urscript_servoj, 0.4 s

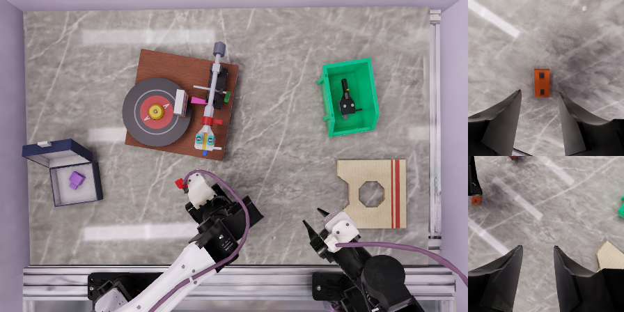R joints 24 47 43 -32 -13 -8, 223 -166 189, 63 53 -57, 64 -77 0, 37. L joints -54 107 74 -57 -20 -89, 218 50 43, 27 20 -94, 58 -82 -1, 44. Camera 359 1 856, 0 1 -100, 0 -100 -1
servoj([0.4212, 0.8156, 0.7471, -0.5640, -0.2237, -0.1423]) # right
rq_move(146) # right
servoj([-0.9342, 1.8740, 1.2932, -1.0020, -0.3443, -1.5504]) # left
rq_move(124) # left

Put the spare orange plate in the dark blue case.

rq_move(143) # right
servoj([-0.9364, 1.8844, 1.2626, -0.9500, -0.3524, -1.5528]) # left
rq_move(123) # left
